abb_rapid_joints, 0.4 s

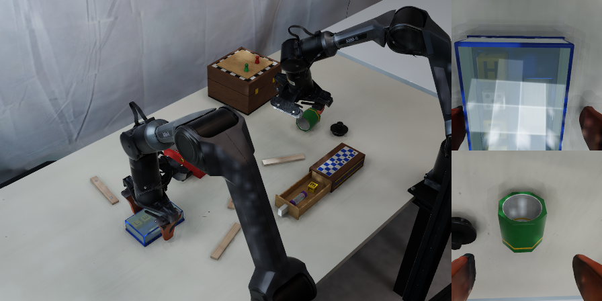R joints 24 118 -83 -31 68 -59, 386 -242 90, 12 -49 -86, 99 12 7, 76. L joints 5 123 -79 -1 54 87, 384 274 23, -3 1 -100, -100 -1 3, 92. Camera -301 715 870, 56 -54 -63, -70 -72 0
T_ROB_R: MoveAbsJ [24.0,118.0,-82.7,-30.9,68.3,-58.5], vmax, fine, tool0;
T_ROB_R: g_MoveTo 75.5;
T_ROB_L: MoveAbsJ [4.6,123.0,-78.8,-1.2,53.9,87.1], vmax, fine, tool0;
T_ROB_L: g_MoveTo 91.5;

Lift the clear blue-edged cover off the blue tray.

T_ROB_L: MoveAbsJ [4.5,123.1,-78.8,-1.6,53.0,87.1], vmax, fine, tool0;
T_ROB_L: g_MoveTo 92.3;
